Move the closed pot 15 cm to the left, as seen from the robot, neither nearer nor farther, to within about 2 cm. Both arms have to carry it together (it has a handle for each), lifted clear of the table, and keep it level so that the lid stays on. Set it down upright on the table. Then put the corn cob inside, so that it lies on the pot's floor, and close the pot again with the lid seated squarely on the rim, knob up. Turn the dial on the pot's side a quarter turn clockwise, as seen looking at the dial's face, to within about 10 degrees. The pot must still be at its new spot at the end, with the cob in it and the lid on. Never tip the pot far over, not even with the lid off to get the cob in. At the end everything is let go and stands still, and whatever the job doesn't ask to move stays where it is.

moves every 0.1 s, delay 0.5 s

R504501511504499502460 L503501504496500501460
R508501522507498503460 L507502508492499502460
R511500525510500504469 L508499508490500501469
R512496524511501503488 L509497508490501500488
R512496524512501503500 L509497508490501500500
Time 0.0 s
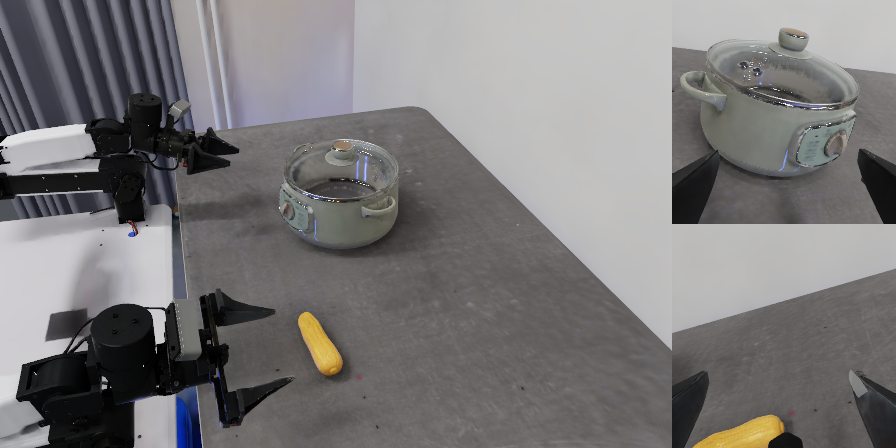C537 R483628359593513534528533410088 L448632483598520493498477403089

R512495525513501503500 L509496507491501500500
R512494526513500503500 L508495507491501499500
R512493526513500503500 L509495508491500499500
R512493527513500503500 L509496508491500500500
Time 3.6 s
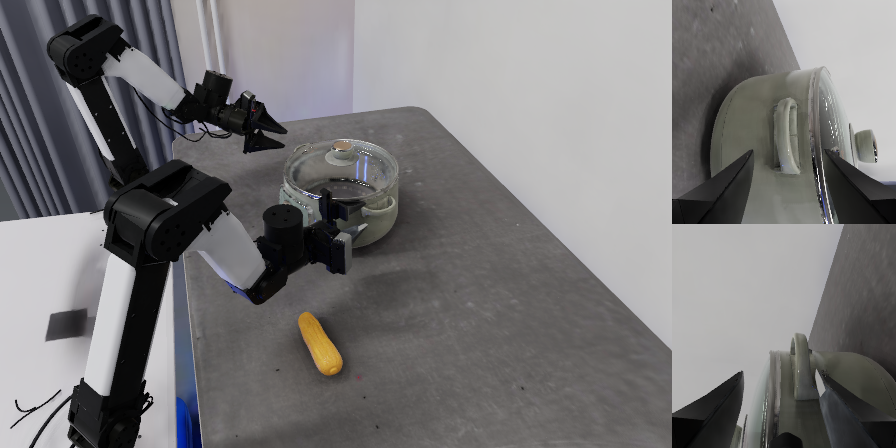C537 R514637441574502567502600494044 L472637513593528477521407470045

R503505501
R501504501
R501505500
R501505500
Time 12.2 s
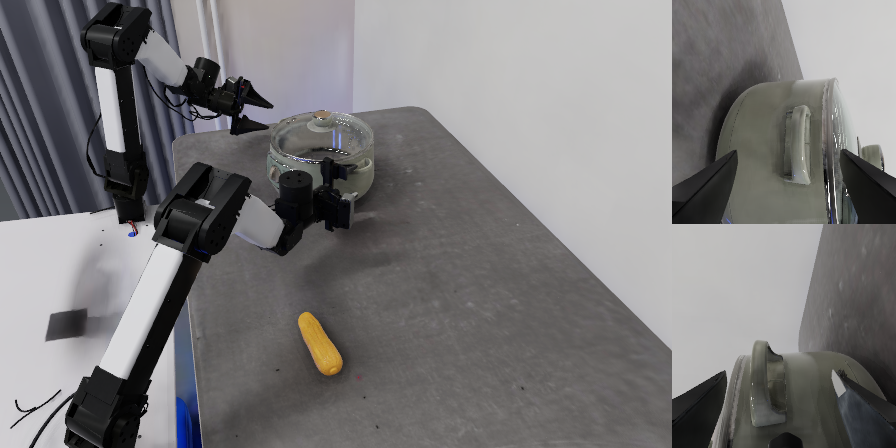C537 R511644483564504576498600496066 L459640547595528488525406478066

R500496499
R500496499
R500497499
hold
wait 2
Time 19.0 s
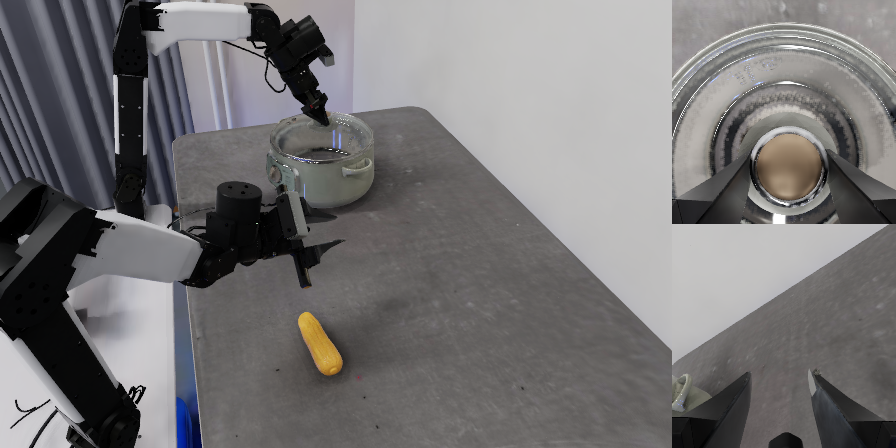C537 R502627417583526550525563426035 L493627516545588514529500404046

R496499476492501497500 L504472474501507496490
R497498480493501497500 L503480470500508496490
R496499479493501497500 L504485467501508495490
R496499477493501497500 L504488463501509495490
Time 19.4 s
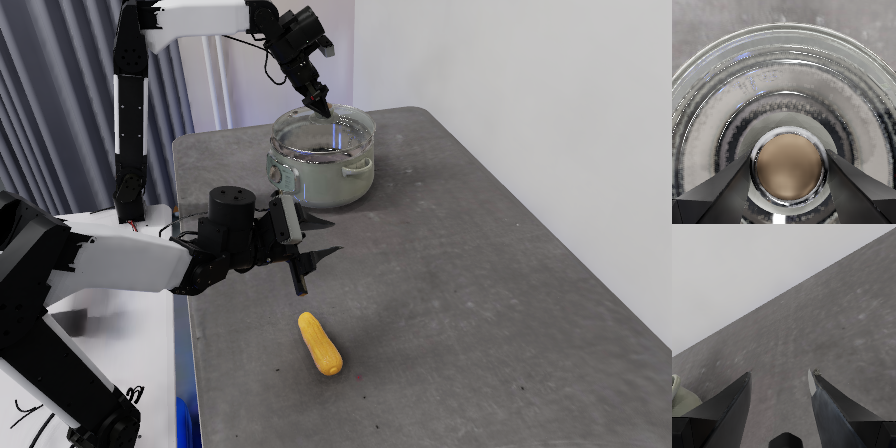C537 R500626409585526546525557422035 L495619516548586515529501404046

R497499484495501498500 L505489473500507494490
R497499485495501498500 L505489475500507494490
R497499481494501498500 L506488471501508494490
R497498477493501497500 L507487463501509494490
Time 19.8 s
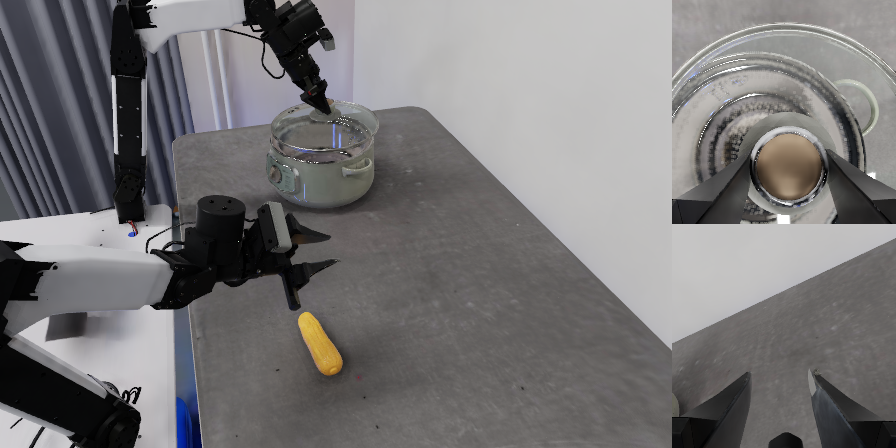C537 R499625400587526542526548416035 L495616504548587510519501402046

R497499485495500498500 L507487472500507493490
R496500486495500498500 L506488474500507494490
R496499483494500498500 L506488471500507494490
R496497478493501497500 L506488463500509494490
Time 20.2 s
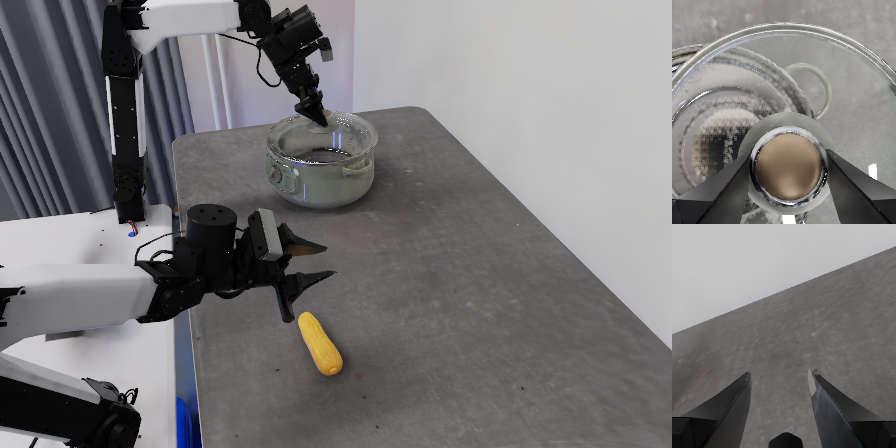C537 R498624392588526539526542413035 L494617492548588505508501400046

R496499486495500498500 L506488471499507494490
R496499486495499498500 L506489473499507494490
R496498483494499498500 L506490469499508495490
R495497479493500497500 L507490462499509495490
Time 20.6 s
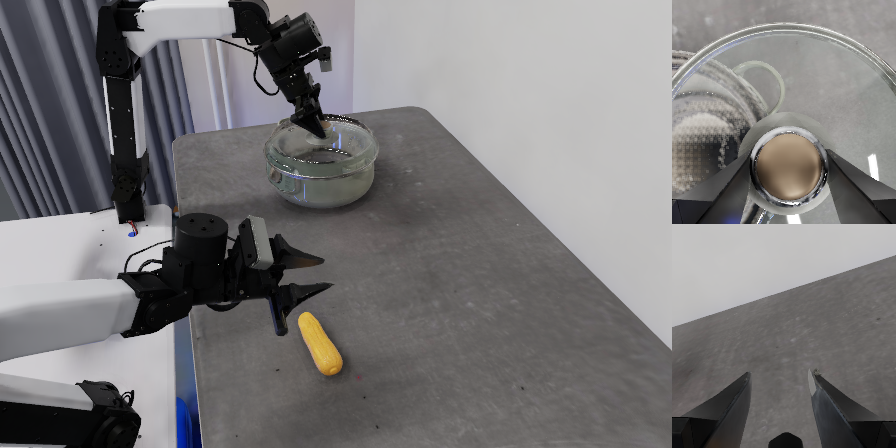C537 R497623385590526534525534409035 L494617481548588500498501400046

R496499487495499498500 L507490471498507495490
R496499487495500498500 L506492473498507495490
R496498483495500498500 L507494469499507495490
R496497478494500497500 L507496462499509495490
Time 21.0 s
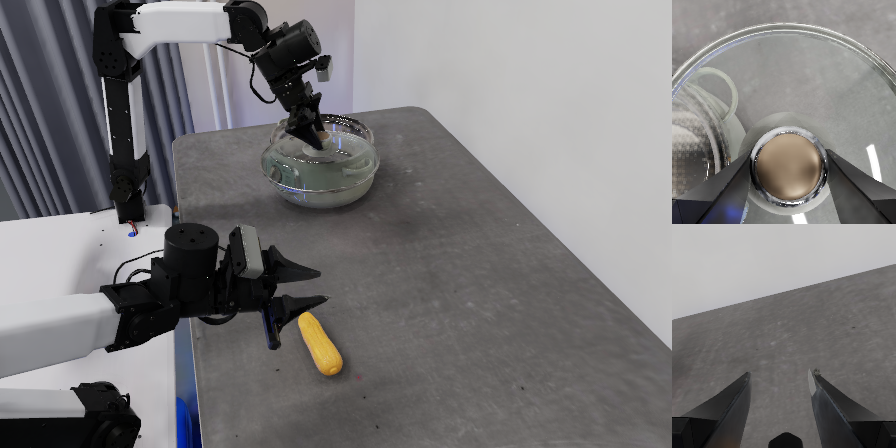C537 R496622377592525531524527407035 L493617469547588495487501401046

R496499487495499498500 L508492471498507494490
R496499488495499498500 L509502484498503494490
R496498483495499498500 L509515490498501494490
R495497479494500497500 L508525491499501495490
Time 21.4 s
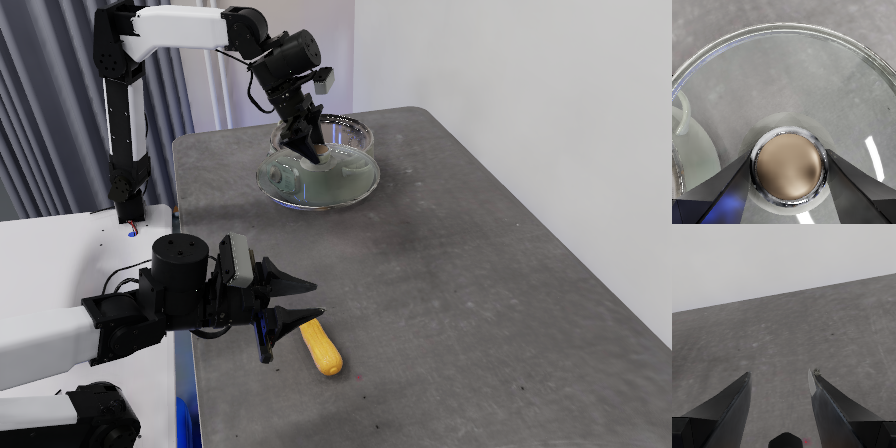C537 R494622370593524527523519405035 L492619458545589490477501403046

R495498489495499498500 L508510492498502494490
R496498489495498498500 L511508494497501492490
R496497484495499498500 L512515496497500492490
R495497481494499497500 L510524498498500494490
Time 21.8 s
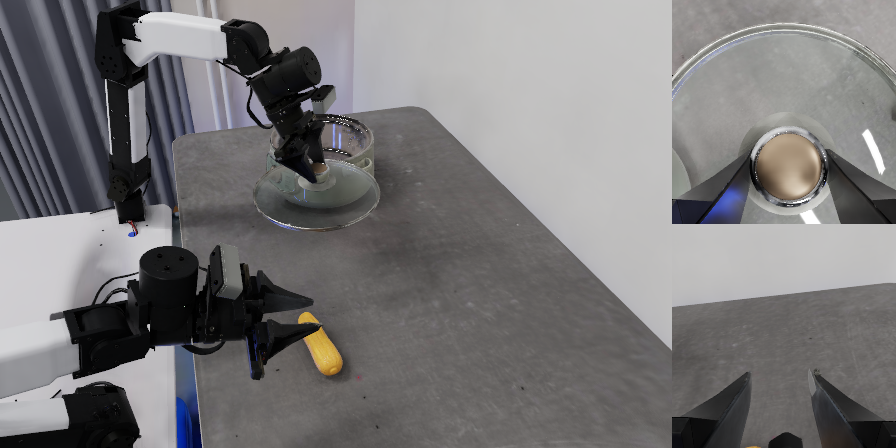C537 R493621362594523524521512403035 L492626450543589487470500405046

R496498489496498498500 L510513498498500494490
R497499498498498499500 L512514497498500493490
R498499503 L512519497498500493490
R499498502 L510526497498500495490
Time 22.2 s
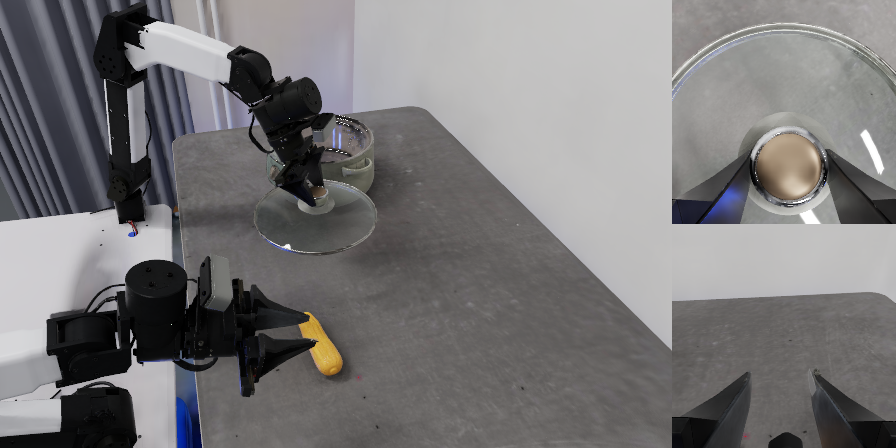C537 R492620355595522520520504402035 L491637448542589486469500405046

R500498501 L510516497498500495490
R500498501 L511508497498500494490
R500498502 L512507498498500493490
R500498502 L511508498499500495490
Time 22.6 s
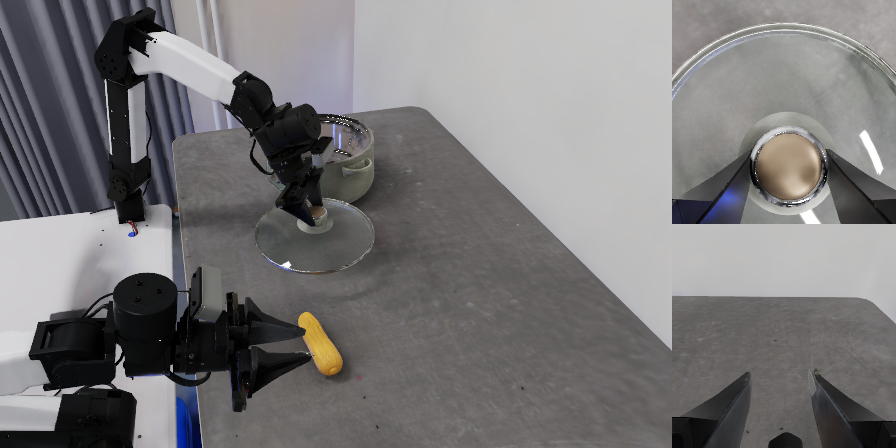C537 R491621352596522520521500402035 L491649448542589486469500405046

R500497501 L509507499499500496490
R500497501 L507502499499500496530
R500498502 L505501499499500497530
R499497502 L502501500499500499526
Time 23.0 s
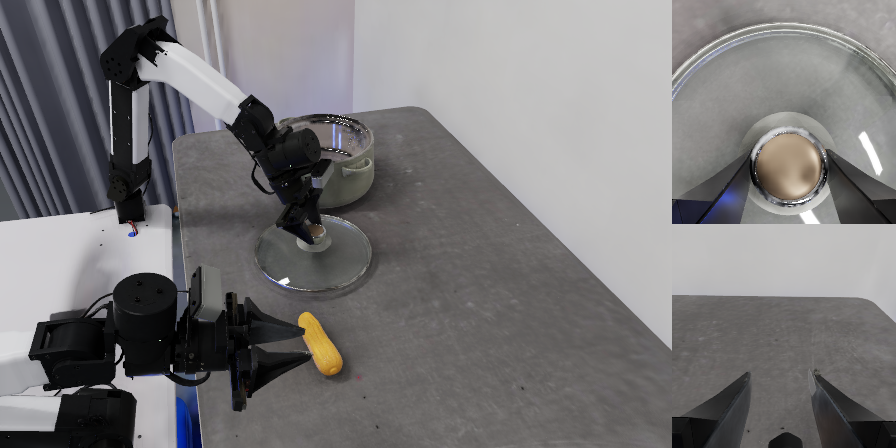C537 R491621352596522520521499402035 L490658448542590486469500405046

R500497502 L501501500500500500507
R500497501
R500497501
R500497501
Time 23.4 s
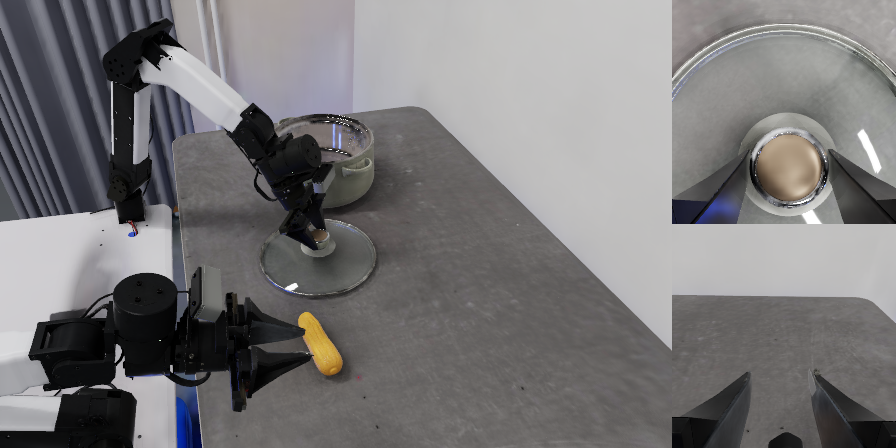C537 R491621352596522520521499402035 L492660448545588486469500405068

R500497501 L497486501
R500497501 L493471502
R500497502 L490461503
R499497502 L492472502
R499497502 L492479490500506502500
R500497502 L492479478501512502500
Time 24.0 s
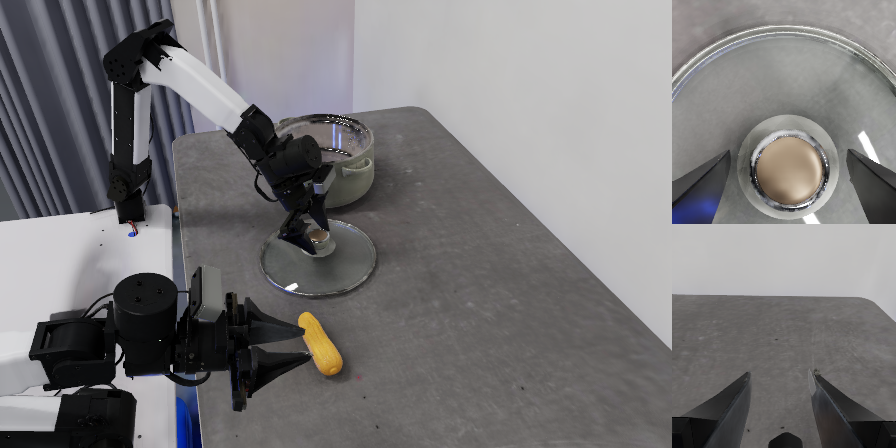C537 R491621352596522520520499402035 L492659448545588486469500405074

R500497502 L493482477501512501500
R500497502 L495494474501514502500
R500497502 L498503468501516503500
R500497502 L498504471501515502500
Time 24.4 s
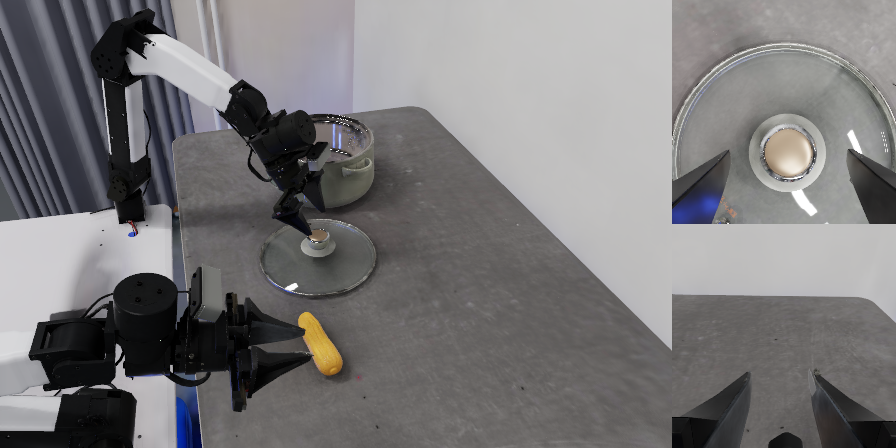C537 R491621352596522520520499402035 L490647448545588485468501405074

R500497502 L498504470501516502500
R500498501 L500503467501517501500
L499504471501515502500
L498504470501516502500
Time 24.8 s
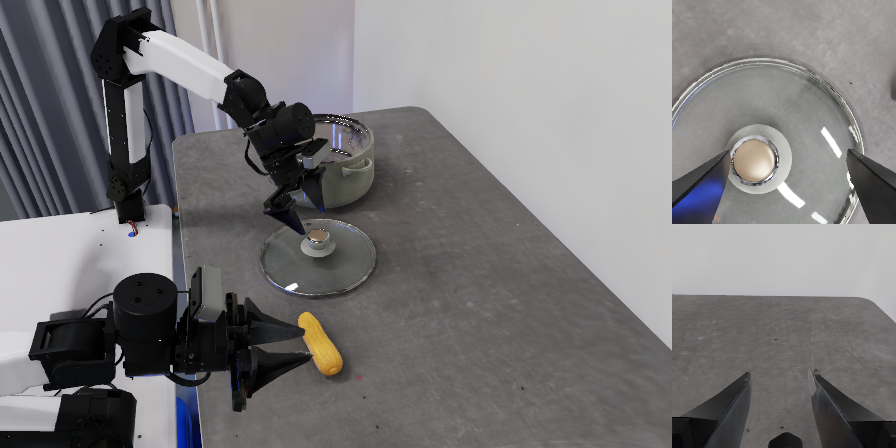C537 R491621352596522520520499402035 L489643437541589478452501413074

L500504467501518502500
L498504471500515502500
L497505472501515502500
L499503472501515502500
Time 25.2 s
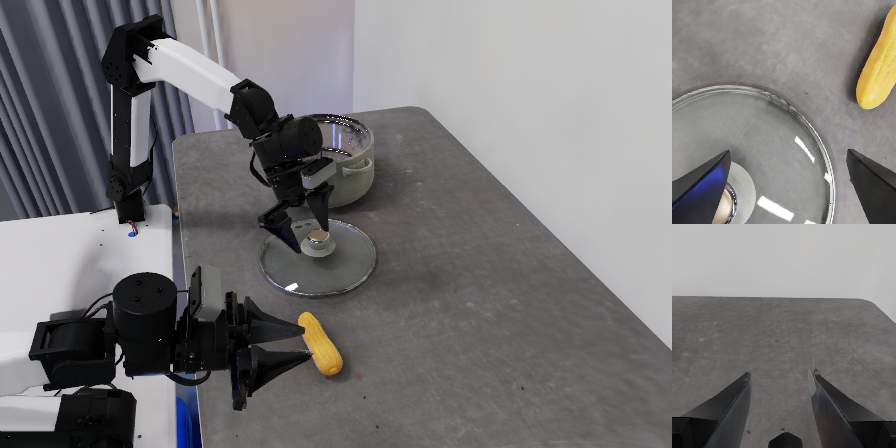C537 R491620352596521520521499402035 L489644426535590472436501424074

L497505471501515502500
L496504483501510502500
L497503487500508502500
L499502486500507502500
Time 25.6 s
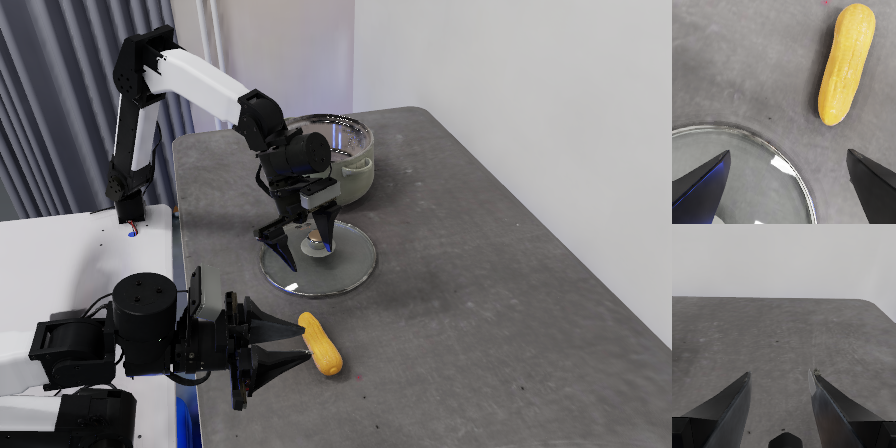C537 R491620352596521520521499402035 L490645415528590468423501436074

L498503485500508502500
L496504487500507502500
L497503490500506502500
L497503491500505502500
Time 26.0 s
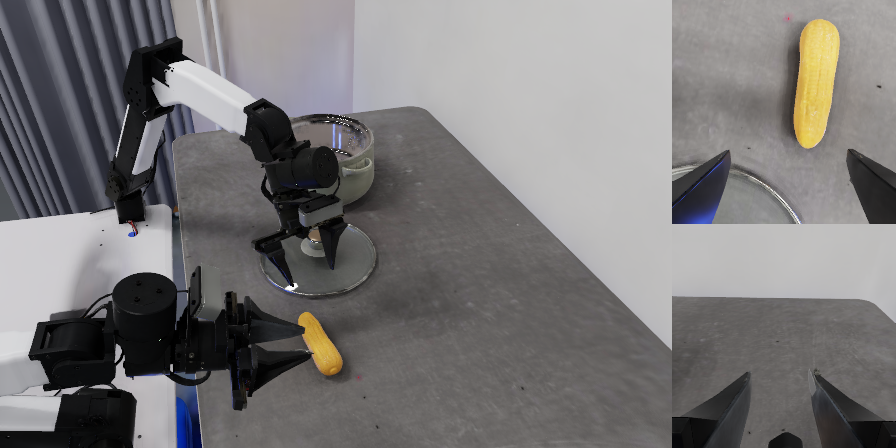C537 R491620352596521521521499402035 L490646407522591465415501448074

L497503491500505501500
L497503491500505501500
L498503491500505502500
L497503495500503502500
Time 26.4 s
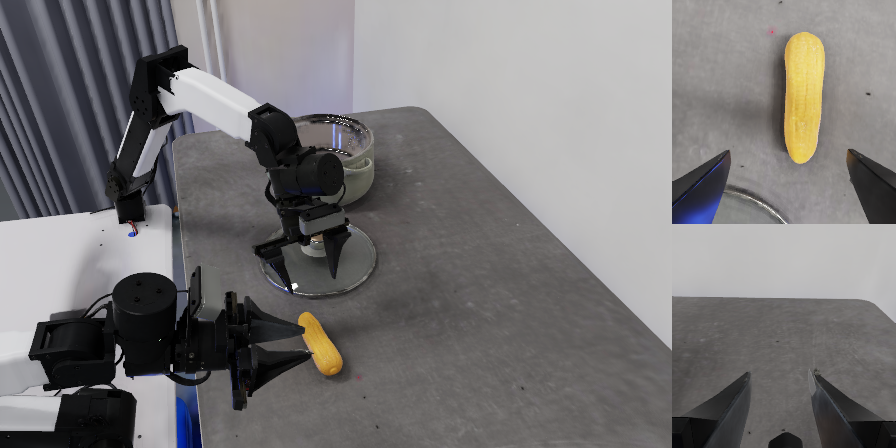C537 R491620352596521521521499402035 L490646403519591464411500454074

L497503498
L497502498
L497501499
L498501499
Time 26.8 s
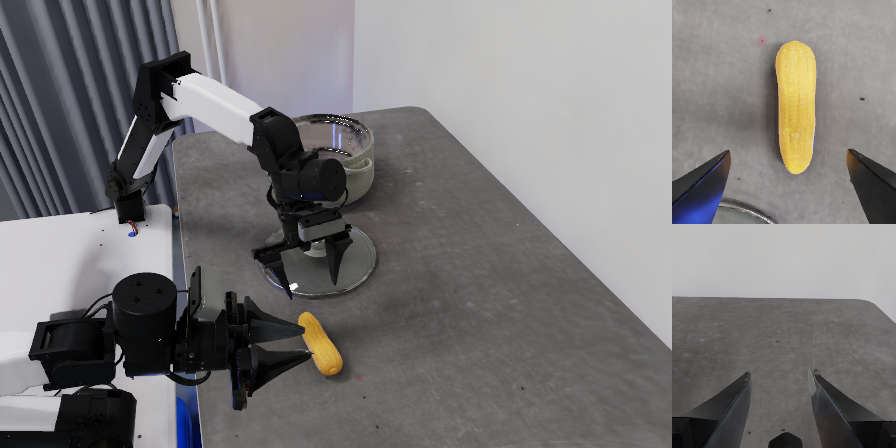C537 R491620352596521521521499402035 L490646400517591463409500459074

L498501499
L498501499
L498502499
L498502499
L498502499
L498502499
L498502499
L498502499
L500512494499500501505
L502522488499499501505
L505529485500497501500
L505530485500496500500
L507528486500496499500
L508527486500496499500
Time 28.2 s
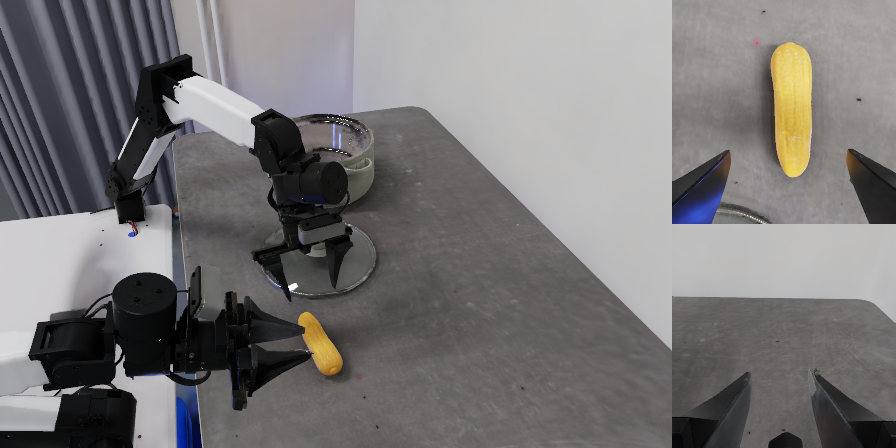C537 R491620352596521521521499402035 L490648399516592463408500460076

L508528487500496499500
L508528487500496499500
L506517491499497499460
L503507496500498499460
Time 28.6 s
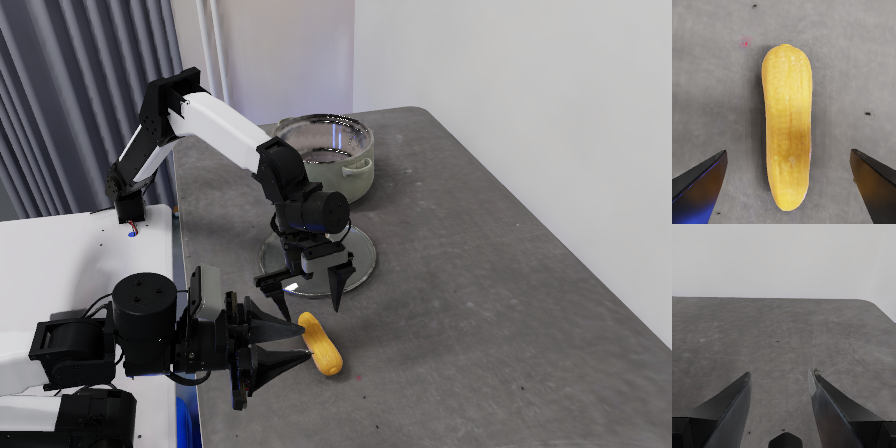C537 R491620352596521521521499402035 L491659394516592464409499458079

L503499499500498499460
L502499500500499499460
L502500500500499500464
L502500500500499500465
